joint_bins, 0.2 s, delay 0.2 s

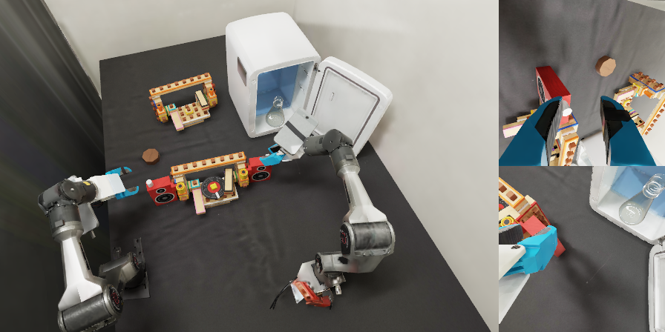R joints -15 80 -67 40 57 74, 359 -139 168, 43 52 -74, 77 -64 -1, 43. L joints 97 52 -52 -20 67 52, 261 311 190, 55 -10 -83, 79 38 48, 45. Camera -191 -45 1030, 51 -3 -86, -3 -100 1

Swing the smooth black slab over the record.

128 121 143 140 126 141 82 128 128 128 128 128 128 88
